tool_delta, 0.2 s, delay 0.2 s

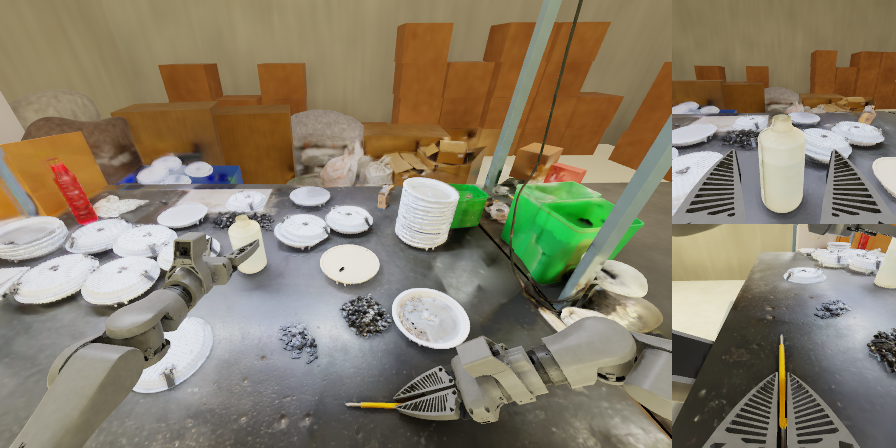R 125 570 255, -82 57 4, 5 1 100, 8. L -278 430 589, 8 20 98, 100 -1 -8, 119. Base. Camera 586, 0 54 84, 100 1 0

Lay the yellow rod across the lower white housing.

R502501497500499500492 L500500500500500500501 B500500500
